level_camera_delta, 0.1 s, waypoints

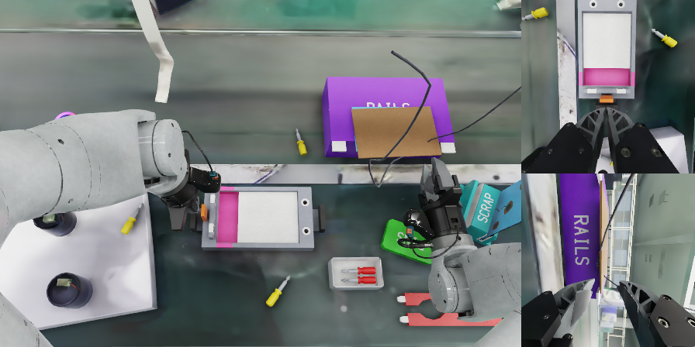R 365 756 330, -4 7 100, 0 -100 7, 41. L -125 745 242, 14 99 0, 0 0 -100, 0. Camera 859, 1 92 38, 100 -1 0

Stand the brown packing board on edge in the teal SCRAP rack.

R502504499501501499499 L500500500501500500500
